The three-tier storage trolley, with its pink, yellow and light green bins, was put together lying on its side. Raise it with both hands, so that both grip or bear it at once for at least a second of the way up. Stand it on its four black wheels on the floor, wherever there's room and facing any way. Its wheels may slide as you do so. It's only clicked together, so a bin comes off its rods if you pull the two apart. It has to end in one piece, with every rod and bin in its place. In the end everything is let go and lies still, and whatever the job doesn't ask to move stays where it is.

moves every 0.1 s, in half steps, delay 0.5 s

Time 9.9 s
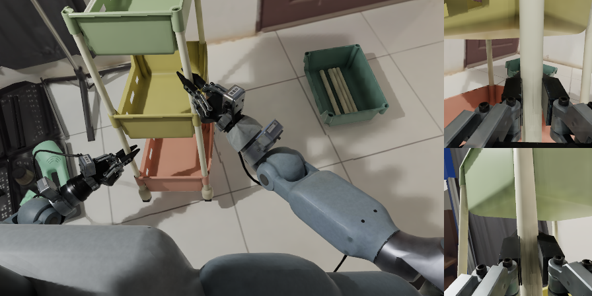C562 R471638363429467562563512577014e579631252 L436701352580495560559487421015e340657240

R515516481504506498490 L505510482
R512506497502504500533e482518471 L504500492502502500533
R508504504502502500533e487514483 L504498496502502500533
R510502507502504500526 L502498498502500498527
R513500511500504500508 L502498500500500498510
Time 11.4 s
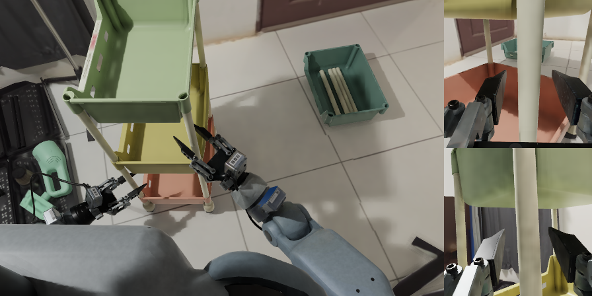C562 R472649340427465559563500577045e574637229 L437713340581501559559500419045e344658231

R534520470500500498511e470512434 L458504470498500502512
R550526461e455518410 L442506459e490476459
R562532459 L437504453e495478450
R560532459 L435502455
R544526468e461510444 L450502467
R531518480e464514458 L467504478e510494469
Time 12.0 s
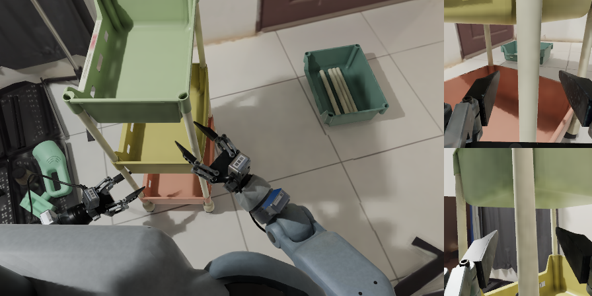C562 R475650337427465558562499578061e572637224 L433712337581501559559501419061e342656229

R516508491 L483504489e519506475
R506504498 L490506499
L494506498
L498506498
L498506498
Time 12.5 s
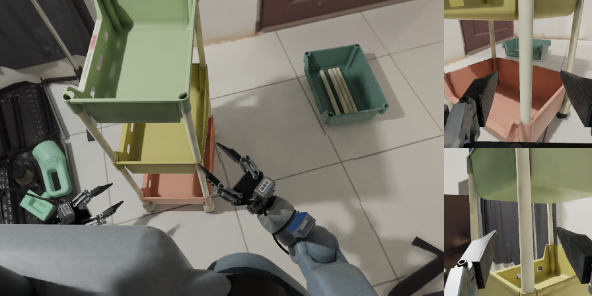C562 R487656328427465559563499577061e564639209 L421712328582501558558501418061e339651222

L498504498
L498504498
hold
hold
hold
hold
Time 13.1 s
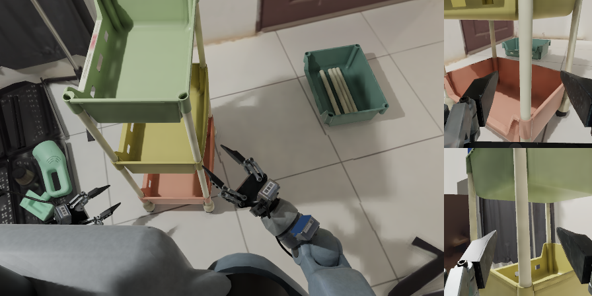C562 R488656328427465559564499577061e562640207 L420712328581501559559501419061e341651219

hold
hold
hold
hold
hold
